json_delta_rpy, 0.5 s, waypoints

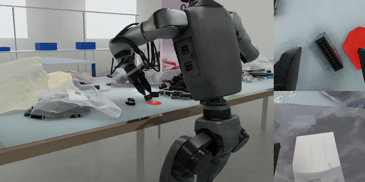R 243 -272 184, 73 33 -60, 40 -92 -2, 82. L 240 30 34, -41 -39 -82, -91 25 33, 52. Camera -640 752 242, 78 -60 -18, -61 -79 0

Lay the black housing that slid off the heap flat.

{"right": {"position": {"x": 0.0, "y": 0.0, "z": 0.2}}, "left": {"position": {"x": 1.6, "y": -0.1, "z": -6.8}, "rotation": {"roll": 10.3, "pitch": -16.7, "yaw": -32.5}, "grip": 0.65}}
